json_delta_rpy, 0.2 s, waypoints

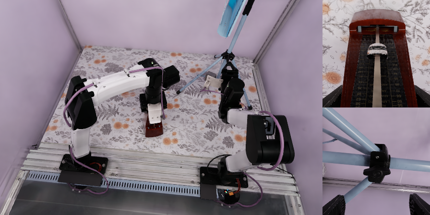R 430 -299 231, 99 -10 0, 1 13 99, 56. L 224 23 155, 0 3 -100, -28 96 3, 56. Camera -182 -34 840, 53 3 -85, 9 -100 2

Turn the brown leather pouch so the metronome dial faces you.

{"right": {"position": {"x": 0.0, "y": 0.0, "z": 0.1}, "rotation": {"roll": 0.0, "pitch": -0.1, "yaw": 0.0}}, "left": {"position": {"x": 2.8, "y": -3.0, "z": -0.4}, "rotation": {"roll": -1.1, "pitch": 0.0, "yaw": -0.4}, "grip": 0.17}}
